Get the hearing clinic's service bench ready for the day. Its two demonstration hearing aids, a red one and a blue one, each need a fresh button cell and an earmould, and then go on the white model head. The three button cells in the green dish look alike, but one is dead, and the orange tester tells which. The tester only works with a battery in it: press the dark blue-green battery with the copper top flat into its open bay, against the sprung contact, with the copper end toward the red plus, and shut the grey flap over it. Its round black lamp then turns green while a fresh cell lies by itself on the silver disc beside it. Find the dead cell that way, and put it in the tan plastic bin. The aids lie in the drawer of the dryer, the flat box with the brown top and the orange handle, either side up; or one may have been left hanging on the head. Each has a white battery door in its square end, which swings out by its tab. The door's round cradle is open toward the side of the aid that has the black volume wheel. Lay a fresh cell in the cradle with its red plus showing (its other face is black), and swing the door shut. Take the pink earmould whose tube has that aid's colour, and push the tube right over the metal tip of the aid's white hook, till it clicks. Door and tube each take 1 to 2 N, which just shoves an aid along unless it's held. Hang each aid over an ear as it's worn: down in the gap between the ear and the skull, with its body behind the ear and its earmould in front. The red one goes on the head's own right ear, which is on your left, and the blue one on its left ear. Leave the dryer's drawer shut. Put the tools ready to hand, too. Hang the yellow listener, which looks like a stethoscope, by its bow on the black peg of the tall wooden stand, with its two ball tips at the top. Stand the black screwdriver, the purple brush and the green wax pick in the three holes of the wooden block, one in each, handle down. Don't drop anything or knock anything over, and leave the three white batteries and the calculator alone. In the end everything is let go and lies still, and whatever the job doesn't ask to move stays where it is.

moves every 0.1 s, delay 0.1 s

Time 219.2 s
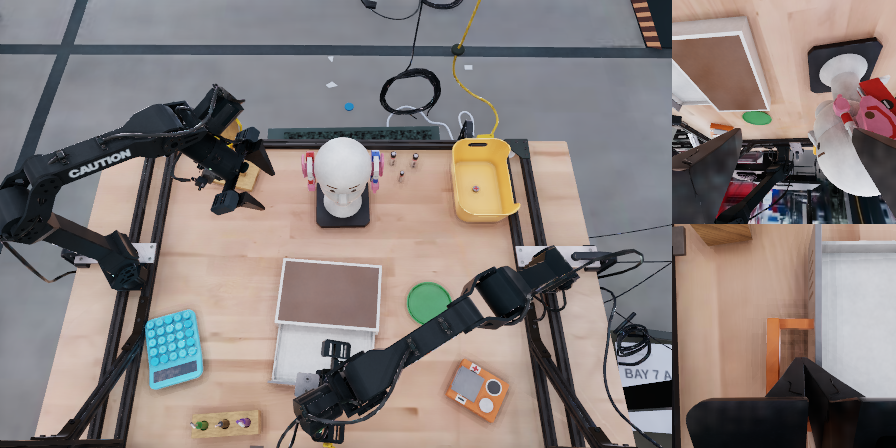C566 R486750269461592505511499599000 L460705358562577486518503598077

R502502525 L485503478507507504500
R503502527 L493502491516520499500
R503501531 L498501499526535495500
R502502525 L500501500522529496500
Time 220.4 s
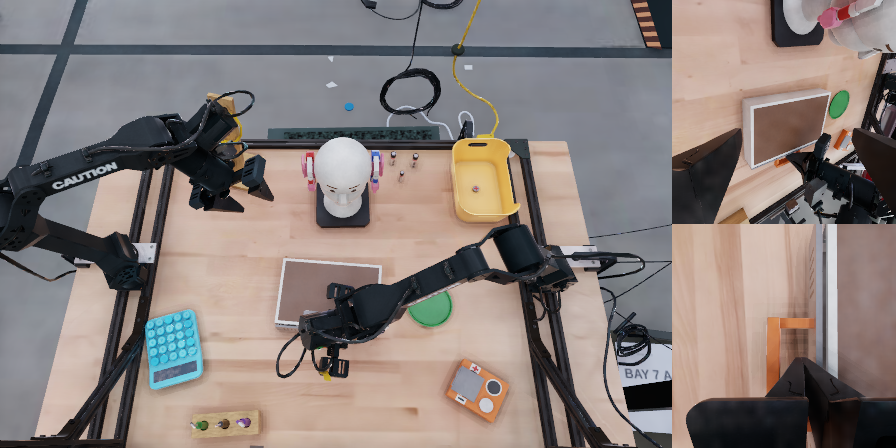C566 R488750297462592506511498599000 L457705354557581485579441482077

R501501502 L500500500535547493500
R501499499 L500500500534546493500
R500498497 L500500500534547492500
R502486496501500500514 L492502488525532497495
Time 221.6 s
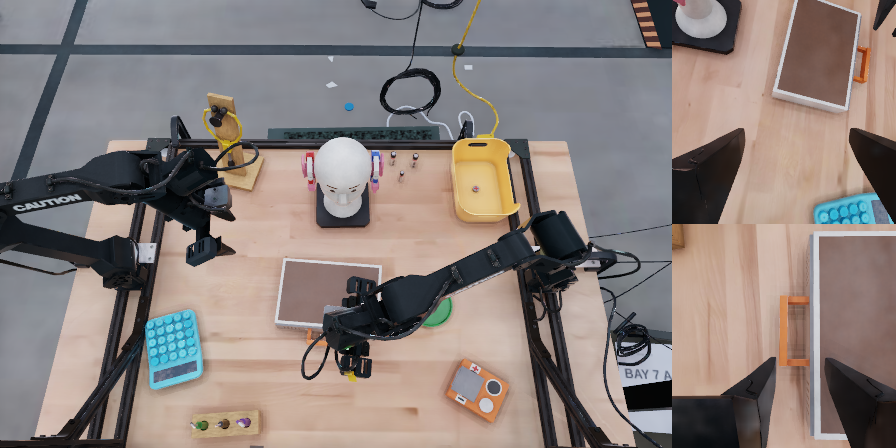C566 R499733294457590506511498599048 L445707335548588493511486402073

R513490498 L491502488505504502500
R505496500 L493502489504503501500
L492501489504503500500
L492502489504504501500
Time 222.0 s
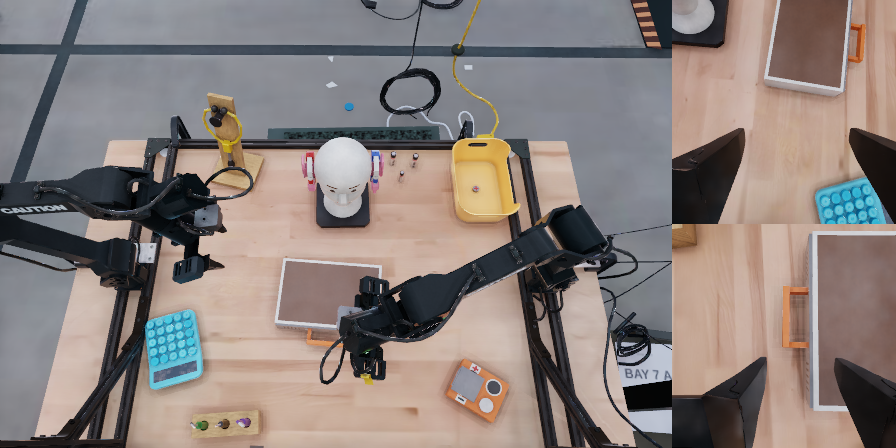C566 R502730294456590507511497599049 L441707329546589496505493400073

L493501492503503501500
L495501494502502501500
L496501495502501500500
L497501496
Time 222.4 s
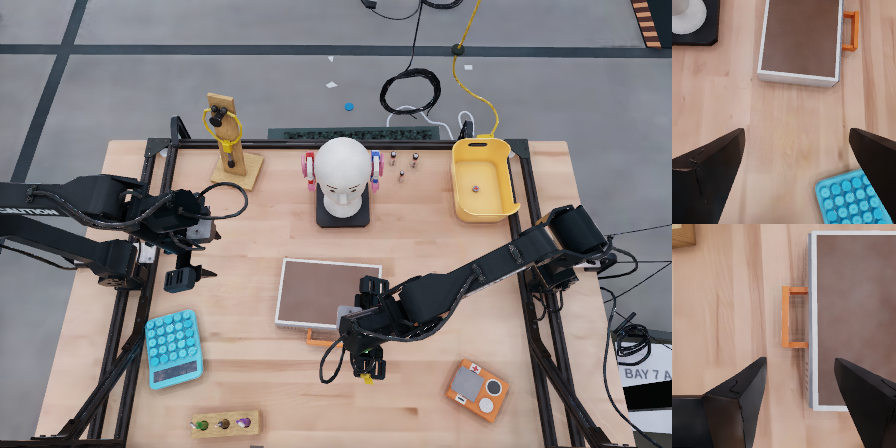C566 R502730294456590507511497599049 L439708326545589497501496400073

L496501496502501500500
L497501496
L497501496502502501500
L497501498
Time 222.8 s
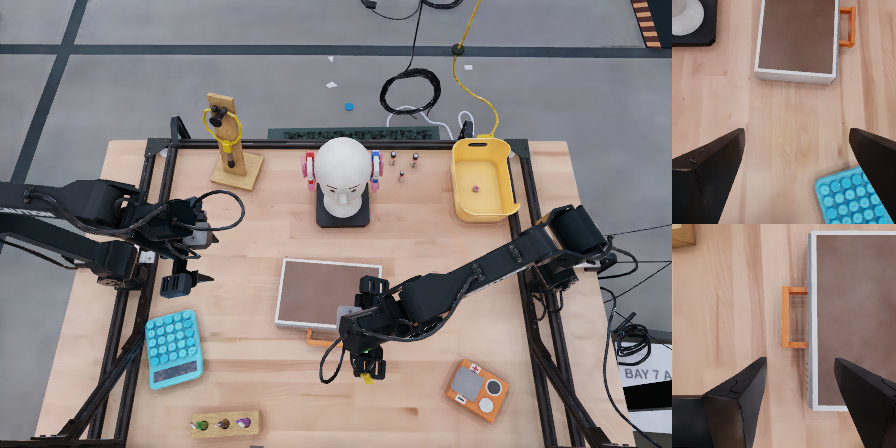C566 R502730294456590507511497599049 L438708325545589498500498400073

hold
hold
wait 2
R512495507
R525490513500499500500
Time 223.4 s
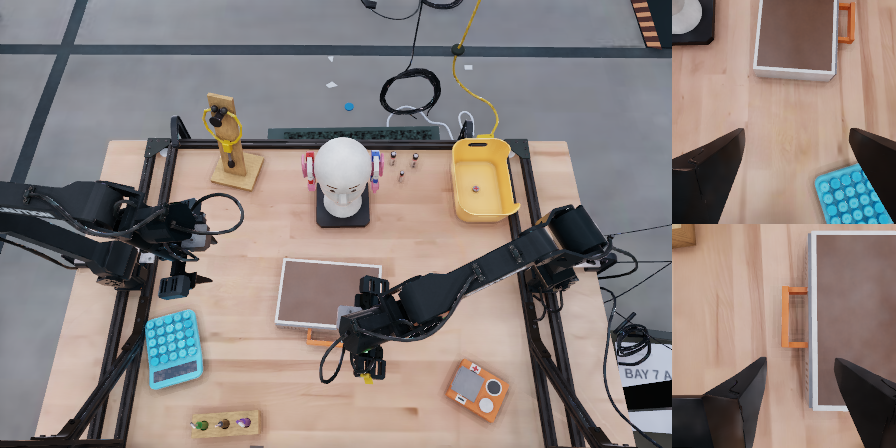C566 R504729294456590507511498599049 L437708324544590499499499400073

R527491515
R528491516500498500507
R529490517500498500507
R527490515500499500505
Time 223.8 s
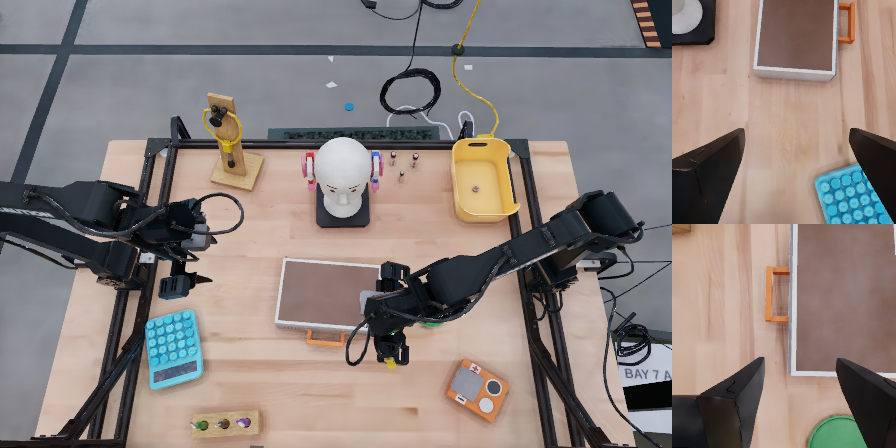C566 R515724301455589506509498600055 L437708324544590499499499400073

R527490515
R529489516500499500500
R527490515
R527490516500498500507
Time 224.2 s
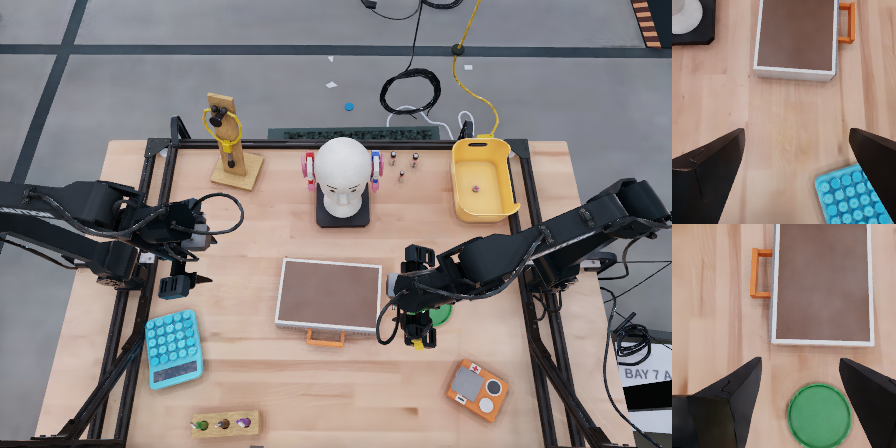C566 R526720307455589505508498600056 L437708324544590499499499400073

R529489517500498500507
R527490516
R527490515
R528490515501499500500
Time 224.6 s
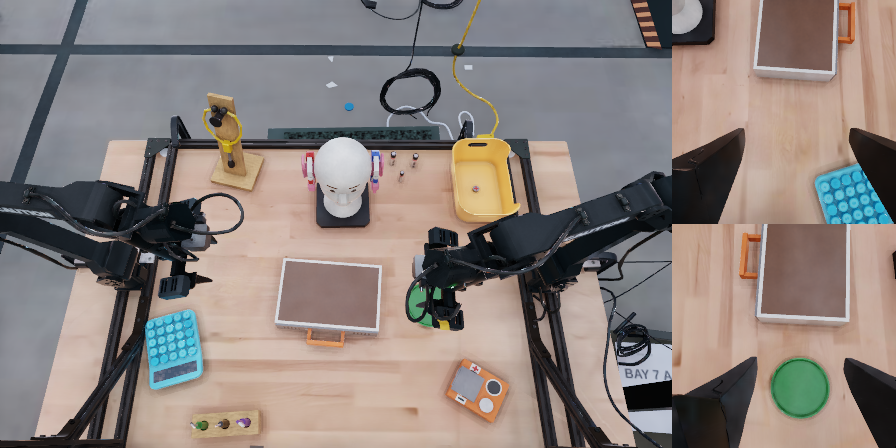C566 R537715313454589504507498600063 L437708324544590499499499400073

R526490514
R516494509
R512495507500499500507
R513496507500499500507
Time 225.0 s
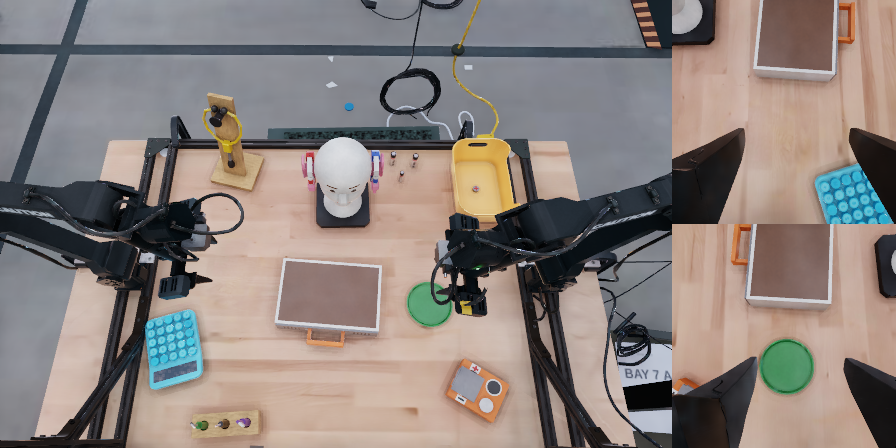C566 R544711318454589505506498600065 L437708324544590499499499400073

R513495507
R510496506
R508497505
R506498504
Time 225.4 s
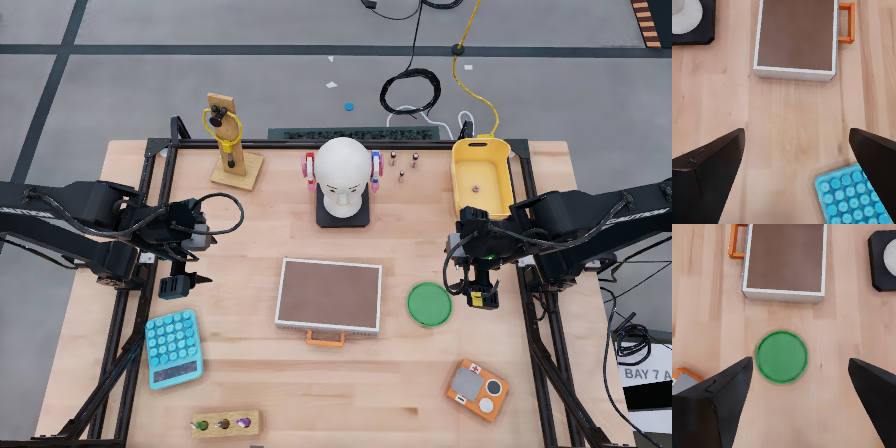C566 R549710320454589504505498600069 L437708324544590499499499400073

R505498503
R505498502
R504498502
R504498503500499501500
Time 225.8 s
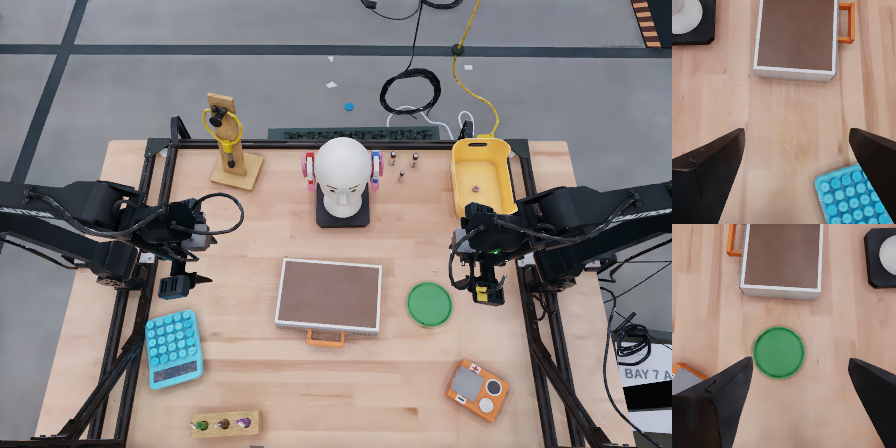C566 R550709321454589504505498600069 L437708324544590499499499400073

R504499502
R503500501
hold
hold
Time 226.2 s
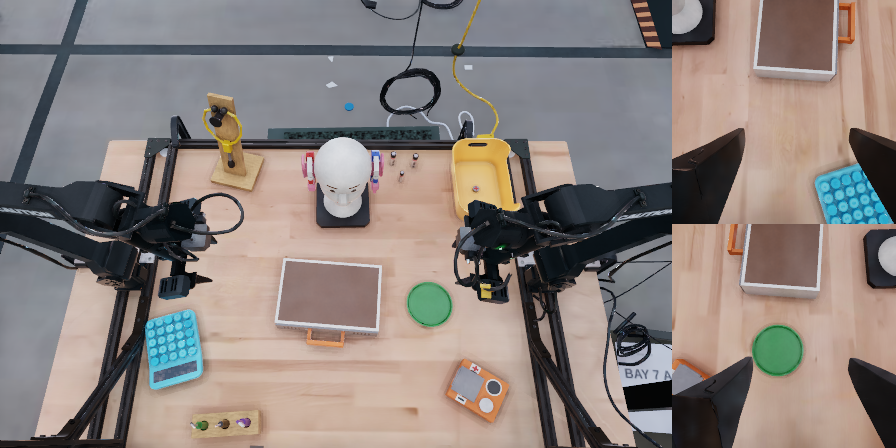C566 R552708322453588504504498600069 L437708324544590499499499400073

hold
hold
hold
hold
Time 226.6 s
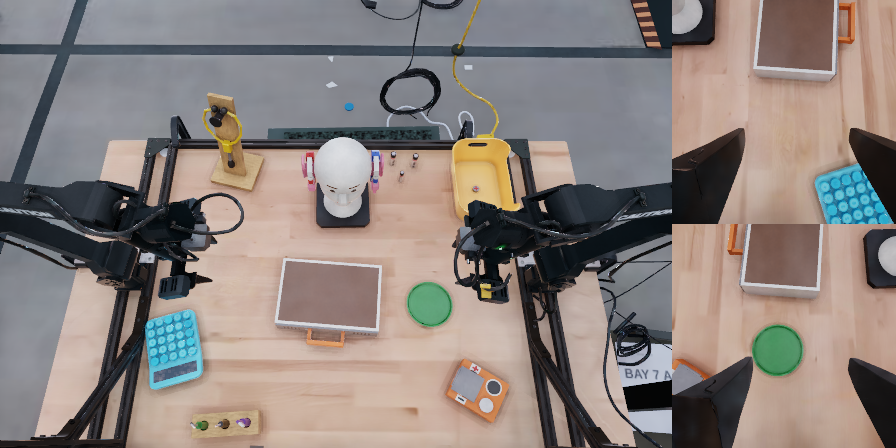C566 R552708322453588504504498600069 L437708324544590499499499400073

hold
hold
hold
hold
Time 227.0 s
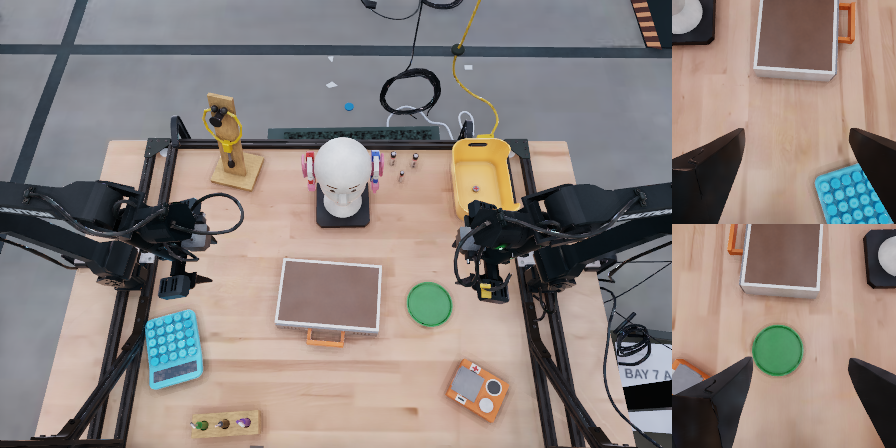C566 R552708322453588504504498600069 L437708324544590499499499400073

hold
hold
hold
hold
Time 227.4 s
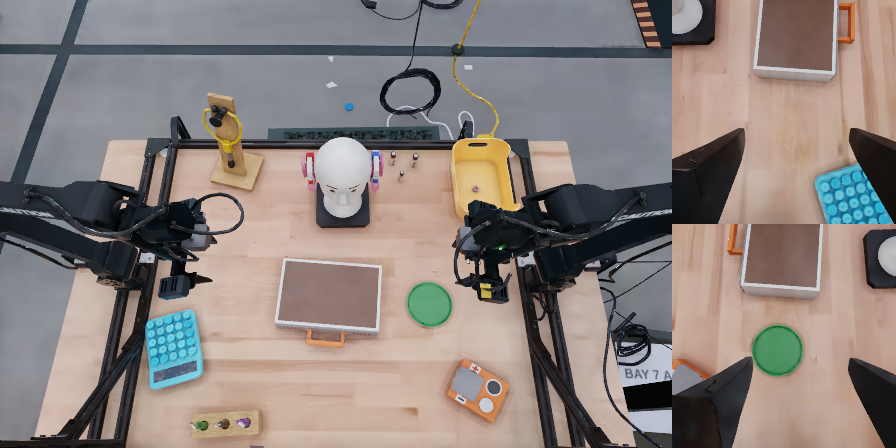C566 R552708322453588504504498600069 L437708324544590499499499400073

done
